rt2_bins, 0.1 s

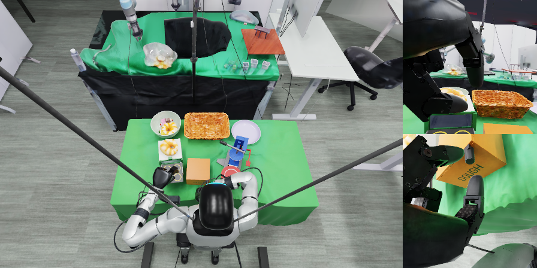R 215 13 91, 88 1 -47, -46 26 -85, 30, tips -3 68 125, 1 106 125, -40 49 63. L 225 181 242, 50 -41 -76, -59 49 -65, 25, tips -13 -70 123, -12 -105 122, -51 -47 58. Camera -164 47 1265, 53 1 -85, 3 -100 1

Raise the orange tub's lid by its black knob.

0 128 129 127 130 127 129 160 128 128 128 128 128 128 128 128 128 128 128 128 128 128 128 173 128 128 128 128 128 128 128 128 128
